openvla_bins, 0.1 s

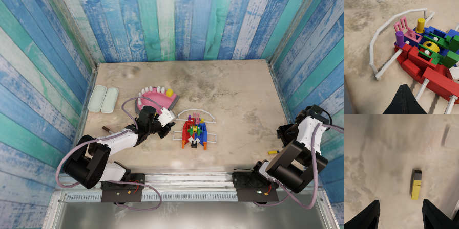R 511 128 882, 8 44 90, 19 87 -45, 44. L 4 47 942, 74 -8 67, 49 74 -45, 0. Camera 924, -2 -50 -86

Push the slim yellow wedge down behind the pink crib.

128 129 128 127 129 130 126 128 128 128 128 128 128 0
